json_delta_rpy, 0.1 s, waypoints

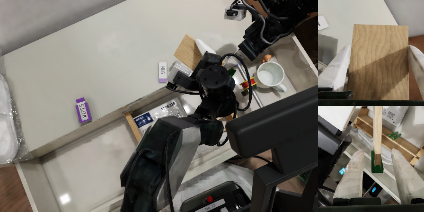R 387 -135 154, -11 63 -77, 35 -69 -63, 37. L 455 -63 125, 89 -6 -45, 34 -57 75, 76. Camera 251 119 762, 17 -7 -98, -40 -92 0

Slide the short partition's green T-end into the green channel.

{"right": {"position": {"x": -3.1, "y": 7.9, "z": -12.0}, "rotation": {"roll": 0.1, "pitch": 0.6, "yaw": 0.3}}, "left": {"position": {"x": -0.7, "y": -0.6, "z": 0.8}, "rotation": {"roll": 0.2, "pitch": -0.3, "yaw": -0.2}, "grip": 0.37}}
